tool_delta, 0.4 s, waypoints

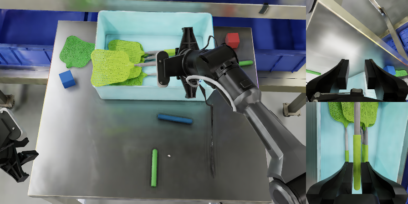R 87 702 427, -21 83 51, -8 -53 84, 12. L -272 764 218, 36 88 31, -64 -1 77, 28. Camera 842, 3 91 41, 100 -3 0

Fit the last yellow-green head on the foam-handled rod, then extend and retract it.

R465577522495505505488 L500500500500500500499
